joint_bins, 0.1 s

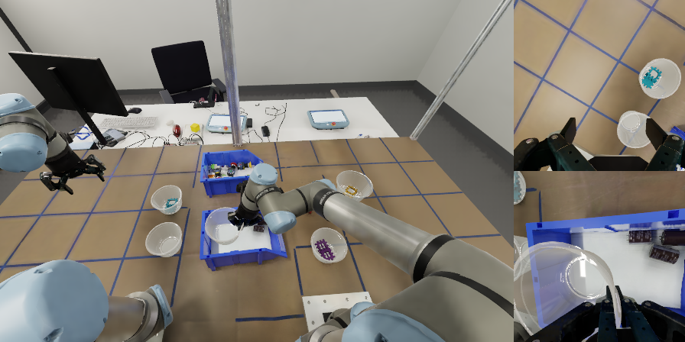R joints 110 -92 123 -126 -74 17, 343 -25 157, -2 29 -96, 5 -96 -29, 7. L joints -60 -78 -100 -89 90 -1, 425 472 348, 4 2 -100, 52 -85 0, 90. Camera -48 -67 901, 67 -4 -74, -6 -100 0

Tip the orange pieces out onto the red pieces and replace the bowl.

128 129 130 125 128 128 19 128 128 128 128 128 128 255
